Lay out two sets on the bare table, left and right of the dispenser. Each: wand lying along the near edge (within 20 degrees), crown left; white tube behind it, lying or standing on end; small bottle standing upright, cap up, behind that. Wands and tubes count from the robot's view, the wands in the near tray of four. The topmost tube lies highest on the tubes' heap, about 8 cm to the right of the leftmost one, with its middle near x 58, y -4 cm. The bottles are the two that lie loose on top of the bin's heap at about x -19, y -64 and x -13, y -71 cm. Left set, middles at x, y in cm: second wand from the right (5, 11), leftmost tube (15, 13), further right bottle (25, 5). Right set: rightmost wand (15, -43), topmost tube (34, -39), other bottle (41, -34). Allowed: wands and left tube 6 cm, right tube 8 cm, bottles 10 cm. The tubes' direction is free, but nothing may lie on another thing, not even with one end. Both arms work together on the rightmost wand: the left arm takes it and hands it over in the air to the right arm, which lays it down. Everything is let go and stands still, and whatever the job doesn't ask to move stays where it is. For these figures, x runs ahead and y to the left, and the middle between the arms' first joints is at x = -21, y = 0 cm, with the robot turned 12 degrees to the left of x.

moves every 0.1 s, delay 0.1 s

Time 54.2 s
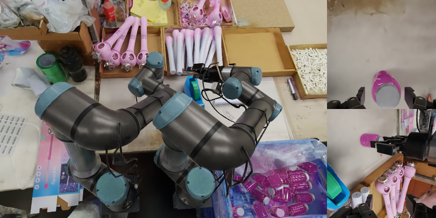C564 R537733412426552542444417505060 L495771396499600500400499497065

R497430552489510509500 L501448501
R497429553489509509500 L500447501
R497436547490508508500 L500452501
R497443542491507507500 L500457501
R497459529493505505500 L500469500
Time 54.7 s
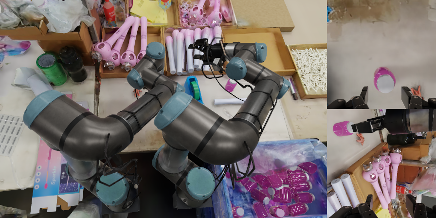C564 R537712427425551543453414519060 L495757396499600499400499497059

R498474518496504503500 L500479500
R498486510497502502500 L500487500
R499493504 L500492501
R499497502 L500495501
L500496501
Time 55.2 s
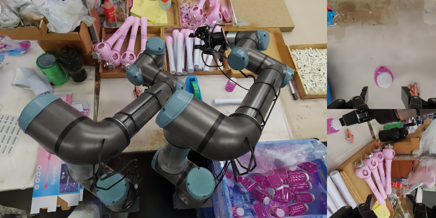C564 R536704433425550544457413525060 L495751396499600500400499497059

L500498500
hold
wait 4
L501500506
L502498522501500499500
L504496547
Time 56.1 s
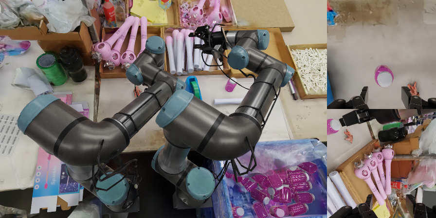C564 R536704433425550543457413525060 L495750396500600500400500497059

L504493576503500499500
L502494604504500499500
L495498626505499500500
L494500604504499500500
L486506613504499500500
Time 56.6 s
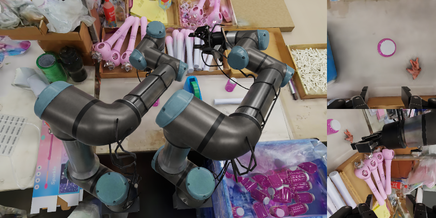C564 R536704433425550543457413525060 L496748420501600503400501496059

L477512619505499500500
L467519628505499501500
L471518602504500501500
L465522598504500501500
L462524588504500501500
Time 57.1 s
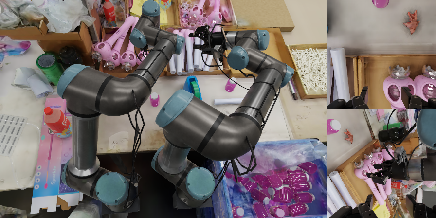C564 R536704433425550543457413525060 L489751454500600508400501495059

L462525579503500501500
L467522563
L477516543
L486511525
L492506513
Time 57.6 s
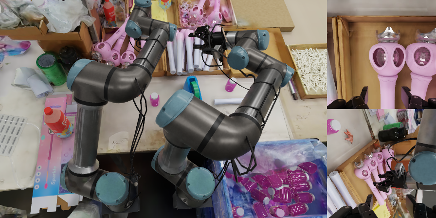C564 R536704433425550543457413525060 L479757476500599511400500495059

L496504506
L498502503
L499502501
hold
hold
